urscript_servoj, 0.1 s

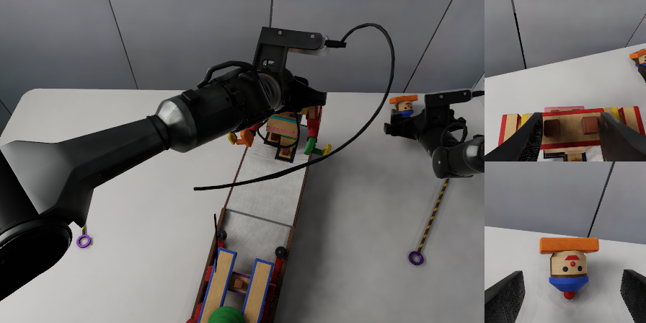R joints -12 132 -65 -12 -40 -2, 553 -392 52, 92 -5 -38, 0 -99 13, 77. L joints -48 112 -95 37 33 -58, 426 -59 239, 73 -31 -61, -28 -95 14, 44. Camera -35 5 665, 58 1 -81, 1 -100 0
servoj([-0.2074, 2.3010, -1.1331, -0.2157, -0.7023, -0.0352]) # right
rq_move(45) # right
servoj([-0.8384, 1.9505, -1.6518, 0.6379, 0.5743, -1.0164]) # left
rq_move(134) # left

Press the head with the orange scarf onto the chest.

servoj([-0.2074, 2.3051, -1.1414, -0.2193, -0.7146, -0.0259]) # right
rq_move(44) # right
servoj([-0.8406, 1.9503, -1.6628, 0.6616, 0.5907, -1.0257]) # left
rq_move(172) # left
